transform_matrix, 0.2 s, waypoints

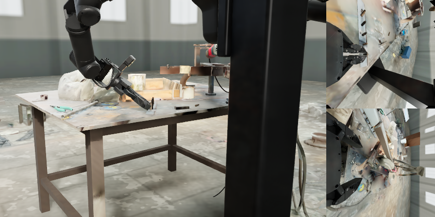R 274 -320 243, 79 24 -56, 30 -95 1, 108. L 265 192 26, -38 -69 -62, -87 49 0, 9. Camera -980 663 277, 90 -39 -19, -40 -92 0
right matrix: 0.529 0.298 0.795 0.274 0.170 -0.955 0.245 -0.320 0.832 0.006 -0.555 0.243; gripper: 0.108
left matrix: -0.304 -0.874 -0.379 0.265 -0.538 0.486 -0.689 0.192 0.786 -0.005 -0.618 0.026; gripper: 0.009

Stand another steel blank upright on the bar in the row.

left matrix: -0.303 -0.874 -0.379 0.266 -0.539 0.485 -0.689 0.192 0.786 -0.005 -0.618 0.023; gripper: 0.021
